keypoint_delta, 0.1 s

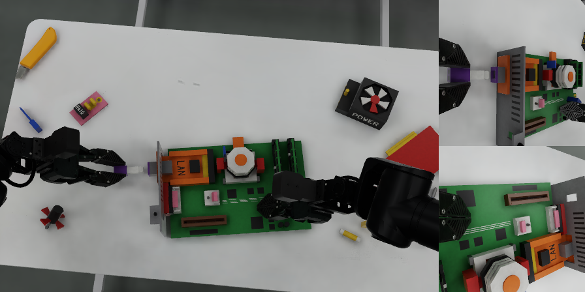R 98 1128 224, -57 82 6, 10 0 100, 0. L -219 1114 305, 71 71 6, 8 0 -100, 20. Camera 1158, 0 95 31, 100 0 0

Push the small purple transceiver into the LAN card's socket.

R506511491505503496505504496 L506500502499500510501500486
